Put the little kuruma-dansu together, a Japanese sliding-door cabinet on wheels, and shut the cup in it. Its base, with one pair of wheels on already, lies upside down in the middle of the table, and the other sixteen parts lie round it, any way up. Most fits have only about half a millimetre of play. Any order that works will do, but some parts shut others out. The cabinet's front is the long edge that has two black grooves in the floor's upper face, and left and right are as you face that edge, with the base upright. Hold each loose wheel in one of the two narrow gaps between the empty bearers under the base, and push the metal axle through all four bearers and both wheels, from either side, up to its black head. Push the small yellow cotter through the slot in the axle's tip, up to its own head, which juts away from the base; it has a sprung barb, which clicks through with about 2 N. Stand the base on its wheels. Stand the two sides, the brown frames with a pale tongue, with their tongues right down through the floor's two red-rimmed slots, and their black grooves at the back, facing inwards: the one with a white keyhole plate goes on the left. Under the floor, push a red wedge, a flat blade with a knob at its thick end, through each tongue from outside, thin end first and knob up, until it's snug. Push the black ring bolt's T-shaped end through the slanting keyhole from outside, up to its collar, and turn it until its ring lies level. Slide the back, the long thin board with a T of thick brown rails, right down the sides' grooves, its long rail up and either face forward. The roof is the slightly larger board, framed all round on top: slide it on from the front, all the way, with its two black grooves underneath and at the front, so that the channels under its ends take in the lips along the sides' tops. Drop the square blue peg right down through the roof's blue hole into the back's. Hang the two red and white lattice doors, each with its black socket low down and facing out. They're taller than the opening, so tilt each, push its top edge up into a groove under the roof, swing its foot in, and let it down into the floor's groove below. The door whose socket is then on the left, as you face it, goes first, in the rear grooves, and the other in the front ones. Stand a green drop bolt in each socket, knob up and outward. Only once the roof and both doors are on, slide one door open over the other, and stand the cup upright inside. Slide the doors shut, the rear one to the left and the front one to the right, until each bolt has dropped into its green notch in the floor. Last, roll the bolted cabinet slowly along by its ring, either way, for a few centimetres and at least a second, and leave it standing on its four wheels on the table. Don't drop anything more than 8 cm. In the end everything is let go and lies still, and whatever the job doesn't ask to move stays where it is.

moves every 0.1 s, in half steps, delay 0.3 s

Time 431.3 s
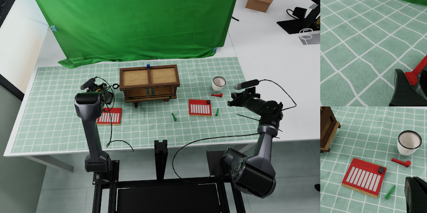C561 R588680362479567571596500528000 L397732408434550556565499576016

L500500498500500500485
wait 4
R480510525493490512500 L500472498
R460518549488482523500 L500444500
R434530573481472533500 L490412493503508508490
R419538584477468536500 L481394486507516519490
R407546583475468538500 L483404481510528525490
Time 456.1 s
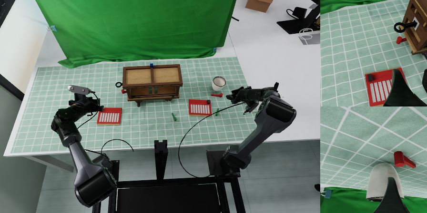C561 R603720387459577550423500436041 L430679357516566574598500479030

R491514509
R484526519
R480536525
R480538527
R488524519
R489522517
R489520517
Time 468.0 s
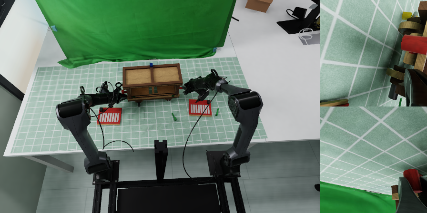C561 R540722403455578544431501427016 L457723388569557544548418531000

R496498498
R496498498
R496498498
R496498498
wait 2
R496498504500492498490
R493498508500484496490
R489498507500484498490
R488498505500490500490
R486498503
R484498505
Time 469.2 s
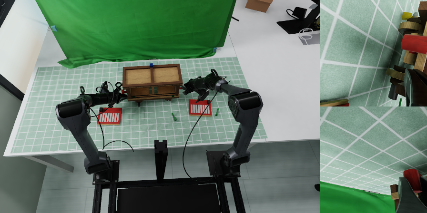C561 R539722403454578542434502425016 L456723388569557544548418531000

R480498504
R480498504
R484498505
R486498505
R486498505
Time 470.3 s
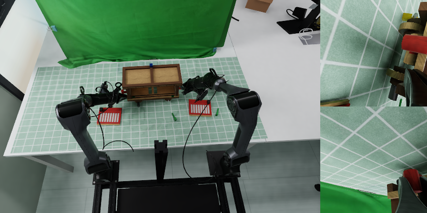C561 R537722403453578541435502424016 L456723389569557544548418532000

R492498501 L504498498
R492500499 L506498496
R492498497 L506498496
R494498498 L504498496
R494500498 L504498498
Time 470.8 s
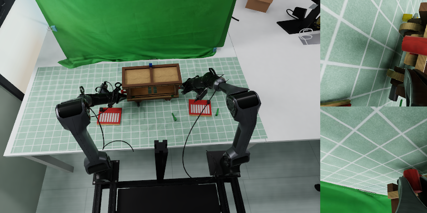C561 R537722404453578542435502424016 L456723389569558544548418532000

R492502497 L504498498
R492504495 L506498496
R488504495 L506498498
R486504495 L504498498
R486504497500492500490 L504498496
R486504497500484500490 L506498496
R486504497498486496490 L506498496
R489502491499490490490 L506498496
R489502485499500492490 L508496497
R489502483499508492490 L508496497
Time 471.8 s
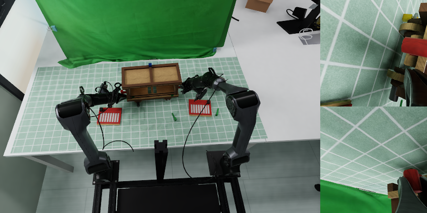C561 R536722405453578542436503423016 L455723389568558545548418532000

R491504483500510500490 L508498497
R493506483499512508490 L510496497
R493506485501504512490 L510496497
R493506489501498514490 L510496497
R493506491497488512490 L510496497
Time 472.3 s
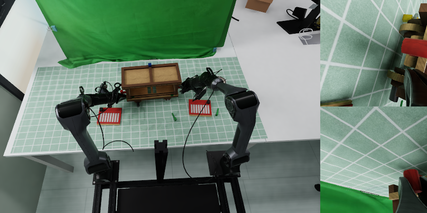C561 R536722405457579544431503427015 L455723389568558545548418532000

R492506493497480510490 L510496497
R493504491496482504490 L510496497
R493502491496484498490 L510496497
R493502487494496496490 L508496497
R493502485494502496490 L508496497
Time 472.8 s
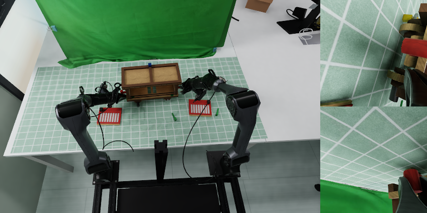C561 R536722405452576544435502424015 L455723389568558545548418532000

R493504485494504498490 L506498496
R495504486 L506498496
R495504488 L506498496
R495504488 L506496496
R495504488 L506496496
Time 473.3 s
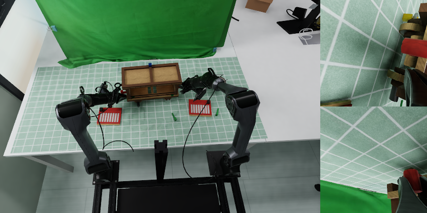C561 R535722405453577543434502425015 L455723389568558545548418532000

R495504488 L506498496
R495504488 L506498496
R495504488 L506498496
R497502492 L496498498
R498502494 L486498497
R496502494 L488498497
R500502496500498500490 L484498497
R502502498 L478500498
R504500500 L476502498500500500500
R506500500 L472504500
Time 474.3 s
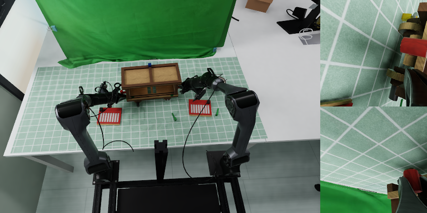C561 R535722405453578542434501425015 L455723389569558544548418531000

R508502501 L468506502
R508500501 L464508501
R510500503 L466508501498494504500
R512502503 L470510504498494504500
R512500503 L472510504498492504500
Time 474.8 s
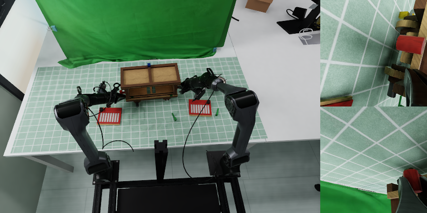C561 R534722405453578542435501424015 L454722388571556543548417529000

R512500503 L471510506498492504500
R510500503 L472510504498492504500
R508500503 L472510504498492504500
R508500503 L476510504500494504500
R506500502 L484510505
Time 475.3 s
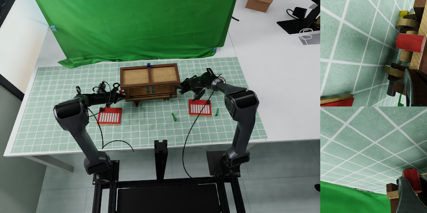C561 R534722404452578541436501423015 L453722388571556543548417530000

R506500502 L490508503
R506500502 L494506502
R504502502 L496504502
R504500502
hold
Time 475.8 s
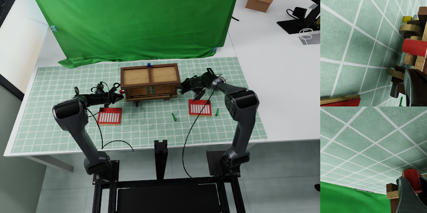C561 R534722404452578541436501423015 L451723388569557544548418531000

hold
hold
R502502500500502500516
R502500500500502500516
R500502498500502500512
hold
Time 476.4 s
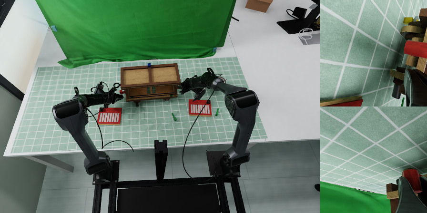C561 R534722404452578541436501423017 L450723388569557544548418531000

R498504498
R498504498
R498502498
R498502498
hold
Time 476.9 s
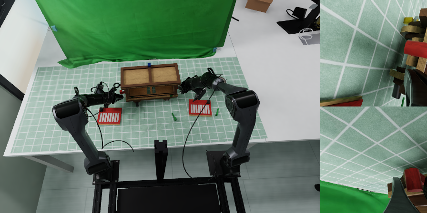C561 R535722404452578542435501424030 L450723388569557544548418531000

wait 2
R515478487 L483476491508504507500
R530456476 L465452481515506515500
R537450465505486488500 L454426466526512528500
R545456457512472477500 L457408455531518537500
R542478455515456465500 L464404445535522545500
R539494457517446459500 L469404439536522551500
R537504461520442455500 L471410432536522555500
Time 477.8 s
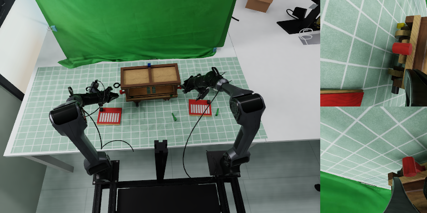C561 R539714401454577544438507422030 L443713385562560550560422520000

R539506461520440455500 L471416430536520559500
R539506463520440455505 L473424428533518561500
R539504465520440455505 L476428426531514563500
R541504467518440455500 L476434426527512564500
R541504469516440455500 L476440426527508564500
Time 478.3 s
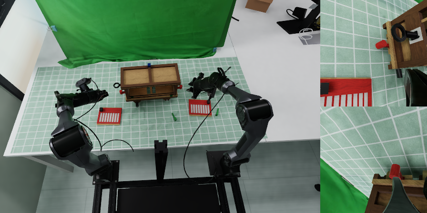C561 R546712393461583540475532408032 L435694374544566560586450492000

R543506469516438455500 L477450434522506558500
R544506469514438453500 L480460442518504552500
R546504469514438453500 L489478463509502533500
R546504471514438453500 L494492479505500516500
R546504471512438455505 L497500492502498506500
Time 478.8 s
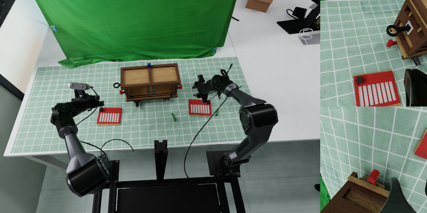C561 R553712387470588536524544413034 L431681360521567571597492479000

R548504474510438455505 L496502496
R550504474508438452500 L496500498
R550504476508438452500 L496500498
R552506476506438452500
R552506478504438452500
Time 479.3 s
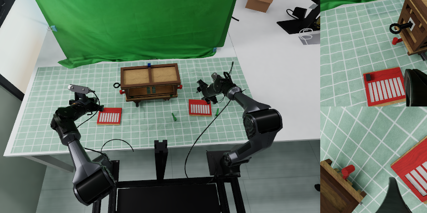C561 R561712382482592535568537437039 L430680358517567572598498478000

R552508480504440452500
R552510482502440452500
R547518490501448458500
R542526497501456464500
R528520502500472478500
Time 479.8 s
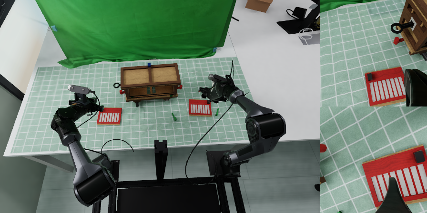C561 R570713378495594535595514474039 L430680358516567573598500479000

R518512505501484488500
R510508505500492494500
R508506503
R508506503
R508506505
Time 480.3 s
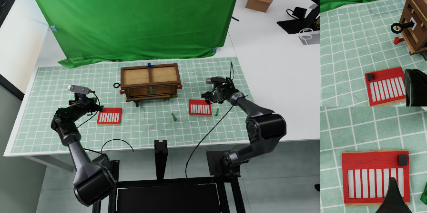C561 R574716377501594535600502492039 L430680358516567573598500479000

R506504502
R504504502
hold
hold
hold
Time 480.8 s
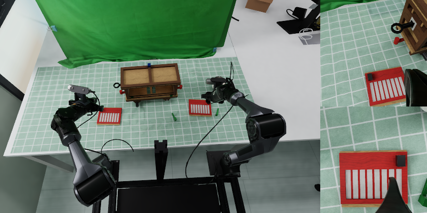C561 R575716378502594535600500494039 L430680358516567573598500479000

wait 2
R502516506
R501532514
R503544518
R503548518
R501532512
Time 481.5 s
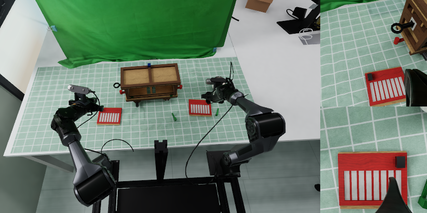C561 R575718378502594535600500494039 L430680358516567573598500479000

R501530510
R501528508
R501530508
R502522506
R502516506
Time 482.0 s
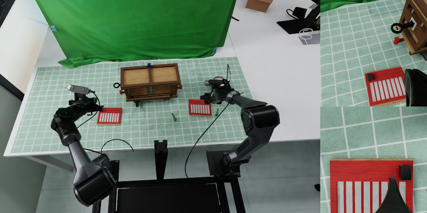C561 R575726381502594535600499495039 L430680358516567573598500479000

R502516504
R500516504498504500500
R500512504
R500510504
R498508506
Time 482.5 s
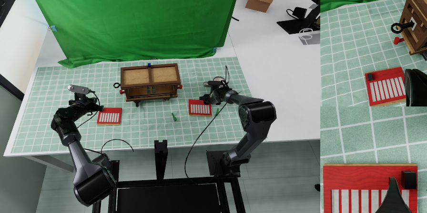C561 R575730383503594534600499495039 L430680358516567573598500479000

R497506508
R497504508
R497500508
R498498506
R498496506
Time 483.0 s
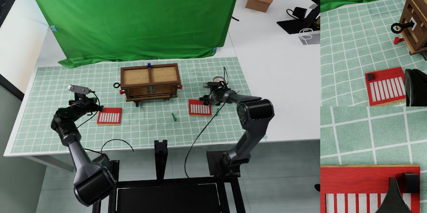C561 R576733383503594533600498494039 L430680358516567573598500479000

R498496506
R498496506
R498496506
R498496504
hold
hold
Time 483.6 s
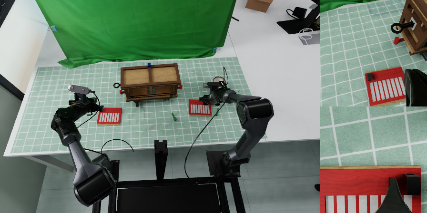C561 R576733383503594533600499494039 L430680358516567573598500479000

hold
R498500500500498500461
R500500500500498500461
R500500500500498500477
R500500500500500500487
R500500500500500500487
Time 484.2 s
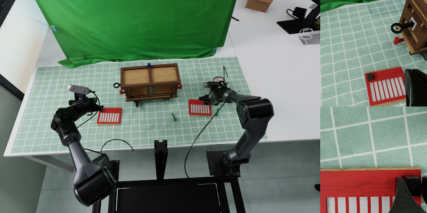C561 R576733384503594534600499493014 L430680358516567573598500479000

R500500500500500500487
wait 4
L529506508485508493500
L559512517471514486500
L585516523459516487500
L597522522453514488500
L603522520454510494500
L605522520456506501500
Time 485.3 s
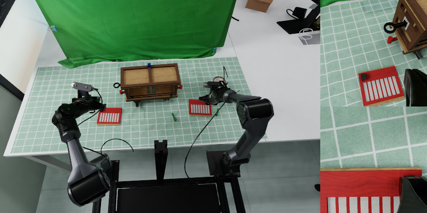C561 R576733384503594534600499493014 L436680359521571567597495475000

L609516518463502507500
L613512519469498512500
L619510515479496514500
L623506512487494517500
L622502503495492514500
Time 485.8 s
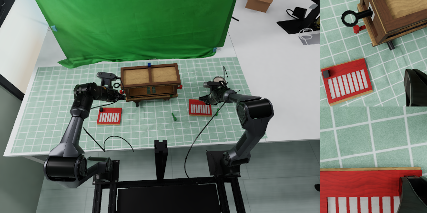C561 R576733384503594534600499493014 L460684365525588540595485472000

L620498499501492512500
L603496496505492510500
L587496493505494508500
R500470500 L548500496504496506500
R500438500 L520502498
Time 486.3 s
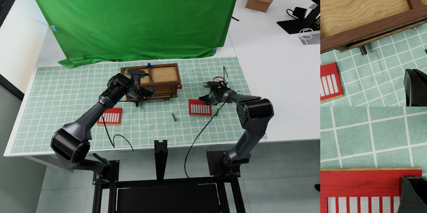C561 R576733384503594534600499493014 L484684366517591537596492475000

R485402487502490494490
R470382472505480490490
R458380451507470485490
R457382436508462481490
R466384425510460477490
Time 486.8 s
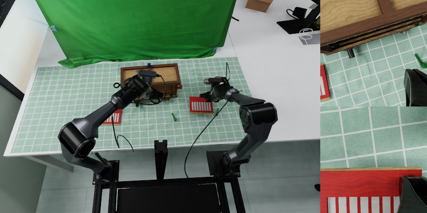C561 R574720383503593536600497498014 L493684365515591540597494477000

R474386420514460475490
R487388415516460471490
R495392411519458467490
R504414422515454459490
R509432436512450455490
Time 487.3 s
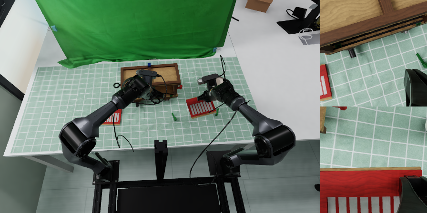C561 R565696370504589546595482526014 L493684365513591539597496477000

R507454458506448448490
R504466474504448446490
R497480490502450446490
R492488499500452446490
R485498507498452444490
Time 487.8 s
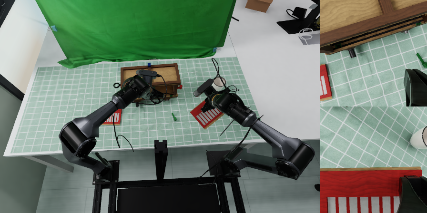C561 R563683358510583556569454556014 L493684365513591539597496477000

R481508513495452441490
R477514514493452441490
R475518516493452441490
R471522518493454441490
R468524520491454439490
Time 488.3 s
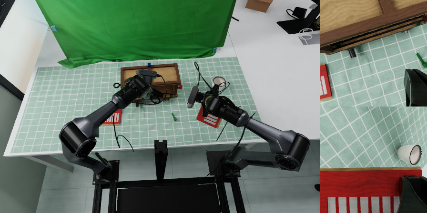C561 R558682359517579559528438574014 L493684365513591539597496477000

R466528519491454439490
R466530519489454439490
R465534517489454441490
R461534517489454441490
R457534517491452441490
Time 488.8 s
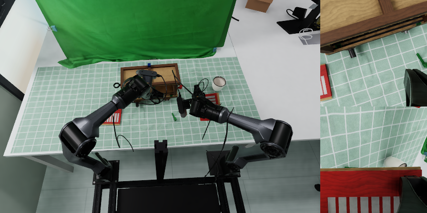C561 R550688363526575562476443579014 L493684365513591539597496477000

R450534518490452443490
R444536518492452443490
R436540517492450445490
R427544516494448445490
R417544516494446447490
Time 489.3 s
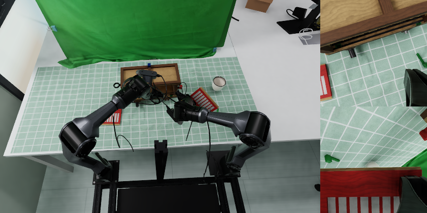C561 R539697366531569565432469566014 L493684365513591539597496477000

R411542515495450456490
R409540513497454464490
R409536511500458472490
R407532509502462478490
R403526509503466488490
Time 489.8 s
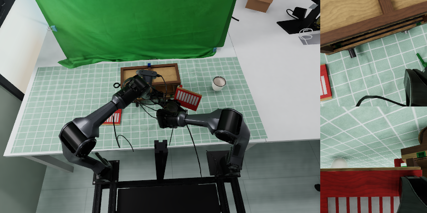C561 R520709369528563573406503534014 L493684365513591539597496477000

R399520508504470496490
R399514508506474504490
R399510508506476506490
R407508507505480508490
R413506507505480508490
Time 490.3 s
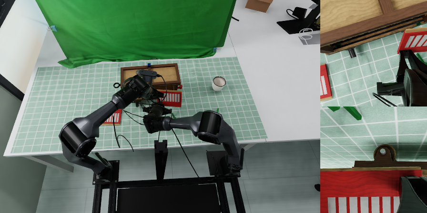C561 R501716370516561578401510512014 L493684365513591539597496477000

R425504508506482506490
R431500511506484506490
R437498515504486504490
R442494518504488504490
R456490527504490502490
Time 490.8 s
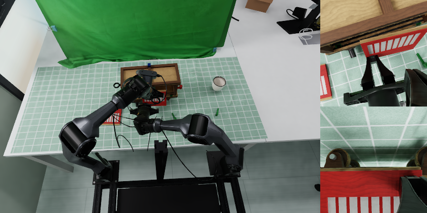C561 R481719372499560580400502497014 L493684365513591539597496477000

R469488532504492502490
R488490527
R501492518
R505494510
R504494506
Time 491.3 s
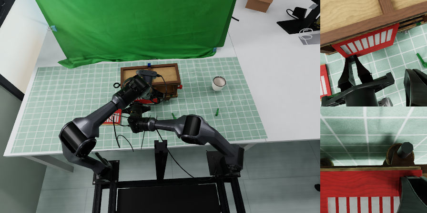C561 R471719375491559580401500489014 L493684365513591539597496477000

R504494506
R504494506
R504494506
R504494504
R504496504
R504498502
R504498502
R504498500
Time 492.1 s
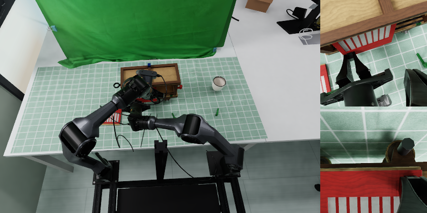C561 R471719376491559580401499489014 L493684365513591539597496477000

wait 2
R504496504
R503494508500504500490
R505490510
R503488512
R502496506
hold
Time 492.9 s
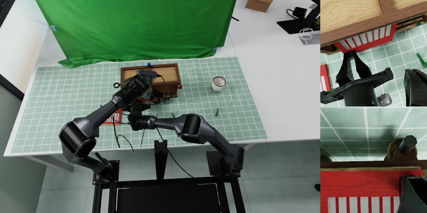C561 R472718377491558581401500489014 L493684365513591539597496477000

hold
hold
hold
hold
hold
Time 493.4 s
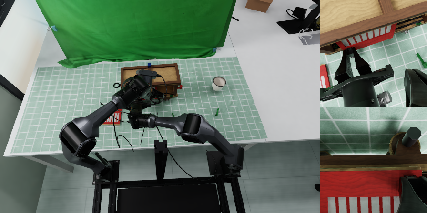C561 R472717379492558581401500490014 L493684365513591539597496477000

hold
hold
R500498500
R500494500498502500490
R500490500
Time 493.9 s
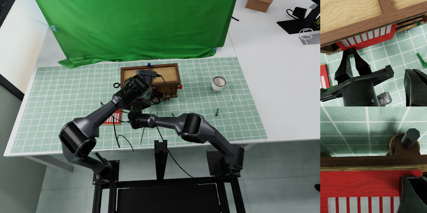C561 R472717379492559581400500490014 L493684365513591539597496477000

R500490500
R500494498
R500494496
R500494496502500500490
R498494494
R498492496504500500490
